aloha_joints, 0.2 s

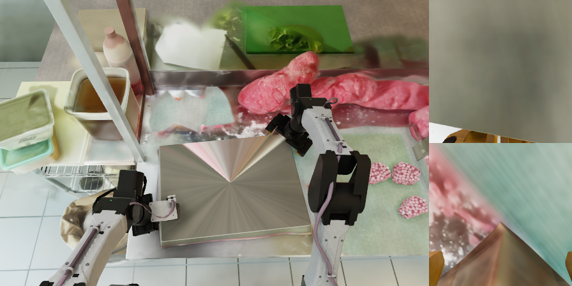R joints -2 135 111 -59 -4 38, 483 -231 19, 12 7 -99, -63 -77 -13, 94. L joints -3 78 38 -40 11 76, 231 188 29, 15 -19 -97, -98 -19 -11, 0. Camera 58 7 851, 45 0 -89, -1 -100 -1
[-0.051, 1.370, 0.669, -0.706, 0.198, 1.329, 0.00, -0.031, 2.356, 1.931, -1.030, -0.064, 0.666, 1.00]

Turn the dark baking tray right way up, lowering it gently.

[-0.075, 1.350, 0.645, -0.674, 0.181, 1.277, 0.00, -0.002, 2.238, 1.738, -0.934, -0.074, 0.709, 1.00]
